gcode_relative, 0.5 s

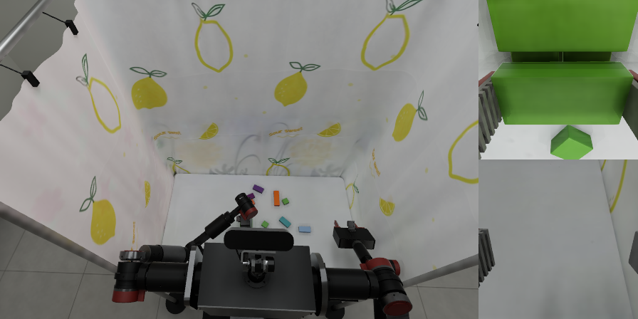R 309 -415 153, 77 -2 -63, -2 -100 1, 70. L 337 19 41, -1 -13 -99, 100 1 -1, 57. Camera -142 24 1337, 56 4 -83, 4 -100 -2

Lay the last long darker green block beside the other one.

T2 G91 G1 X0.2 Y4.1 Z-8.0 A0.0 B0.2 C0.1 S70.0
